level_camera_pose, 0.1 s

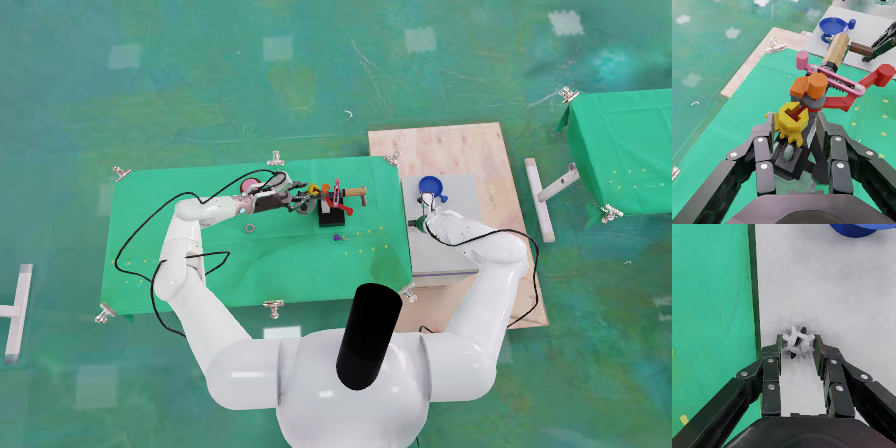R 331 1388 446, 0 94 34, 100 0 -1, 30. L -97 1164 490, 71 57 41, 50 0 -87, 42. Camera 1415, 0 95 30, 100 0 0
R583847361500594534600500499030 L476791372571557541550500413042

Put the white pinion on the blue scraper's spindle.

R582847362500594534600501499000
